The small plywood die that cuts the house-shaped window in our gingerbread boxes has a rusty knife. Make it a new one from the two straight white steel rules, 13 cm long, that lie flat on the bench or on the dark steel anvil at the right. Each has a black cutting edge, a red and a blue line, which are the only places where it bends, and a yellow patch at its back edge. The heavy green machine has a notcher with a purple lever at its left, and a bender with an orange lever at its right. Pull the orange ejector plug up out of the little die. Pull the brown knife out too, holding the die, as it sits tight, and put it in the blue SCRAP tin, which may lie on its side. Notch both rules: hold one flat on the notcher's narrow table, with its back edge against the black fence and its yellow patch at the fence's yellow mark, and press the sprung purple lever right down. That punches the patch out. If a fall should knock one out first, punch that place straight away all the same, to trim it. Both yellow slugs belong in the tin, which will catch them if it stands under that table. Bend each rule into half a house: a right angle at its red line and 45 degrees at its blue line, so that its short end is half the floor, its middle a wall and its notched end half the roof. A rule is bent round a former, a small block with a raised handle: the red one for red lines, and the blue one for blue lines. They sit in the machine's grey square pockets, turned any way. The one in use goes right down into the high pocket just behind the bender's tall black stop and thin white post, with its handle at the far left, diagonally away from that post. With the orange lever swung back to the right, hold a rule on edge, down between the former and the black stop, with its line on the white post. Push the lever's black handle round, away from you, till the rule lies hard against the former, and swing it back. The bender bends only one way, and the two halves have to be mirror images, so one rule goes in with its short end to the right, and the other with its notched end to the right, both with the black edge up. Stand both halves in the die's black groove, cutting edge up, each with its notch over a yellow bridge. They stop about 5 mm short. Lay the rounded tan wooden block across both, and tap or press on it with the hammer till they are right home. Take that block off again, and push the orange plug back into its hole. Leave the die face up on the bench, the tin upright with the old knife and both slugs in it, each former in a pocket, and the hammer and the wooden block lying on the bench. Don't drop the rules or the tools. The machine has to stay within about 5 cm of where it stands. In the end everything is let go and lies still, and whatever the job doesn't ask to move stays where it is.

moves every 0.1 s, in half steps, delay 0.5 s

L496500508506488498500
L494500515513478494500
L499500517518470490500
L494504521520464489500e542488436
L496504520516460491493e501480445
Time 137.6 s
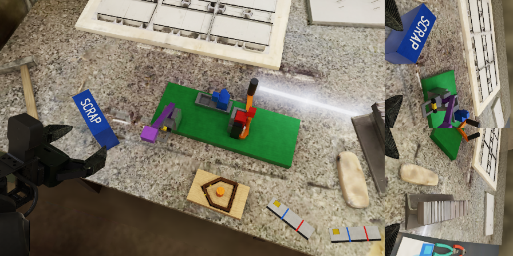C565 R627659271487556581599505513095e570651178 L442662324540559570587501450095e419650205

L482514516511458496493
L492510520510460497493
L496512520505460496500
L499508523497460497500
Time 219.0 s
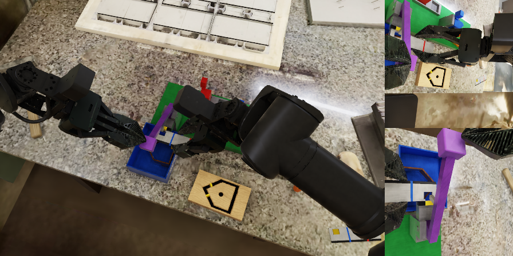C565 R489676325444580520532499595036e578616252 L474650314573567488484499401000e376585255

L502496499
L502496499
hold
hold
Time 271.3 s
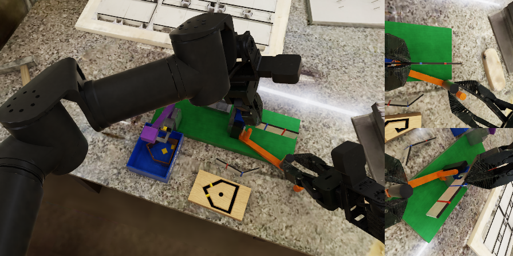C565 R559677312463567565587500549022e608630194 L541667333541590486467500406004e447602295

L492500501
L490500501
L492500502
L495500504
L496500506
L494500506
L492500507
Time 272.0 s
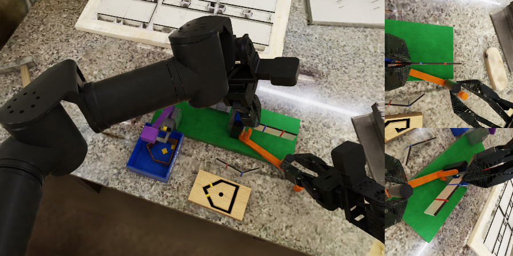C565 R559677312463567565587500549022e608630194 L540668333540590486467500406004e446603294

L489502506
L485502507
L476504510
L468504511
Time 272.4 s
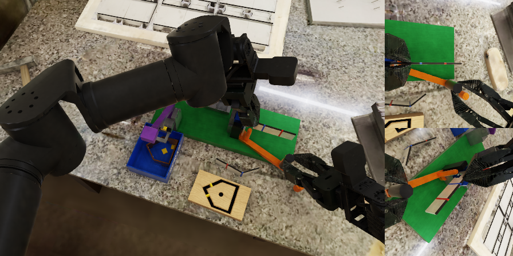C565 R559677312463567565587500549022e608630194 L539668333541590486467500406004e446603295

L464506512
L464506512
L470506510
L475508508
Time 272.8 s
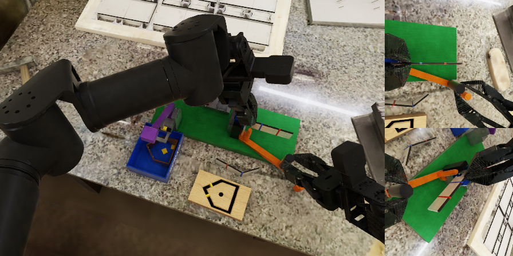C565 R559677312463567565587500549022e608630194 L538669334540590486467500406004e444603295

L489506504
L494502502
hold
hold
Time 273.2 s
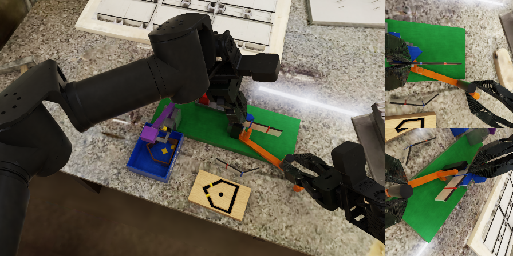C565 R559677312463567565587500549022e608630194 L531670336540590486467500406004e440603294

R515502520
R531502543
R539502567
R537502576
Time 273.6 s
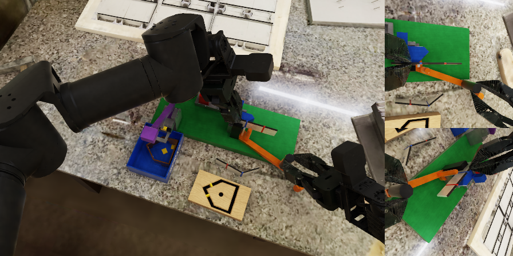C565 R559677312463567565587500549022e608630194 L529671337540590486467500406004e438603294

R525502582
R517502583
R504502585
R496502585
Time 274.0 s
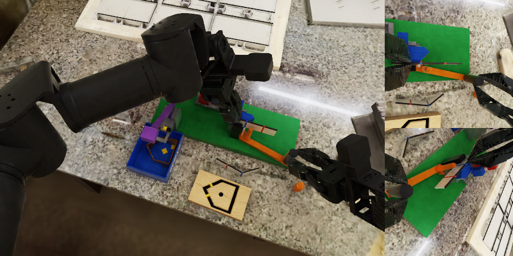C565 R563677318463567565587500550023e608629198 L529671337540590486467500405004e438603294

R487502576
R483502564
R485504543
R488504527
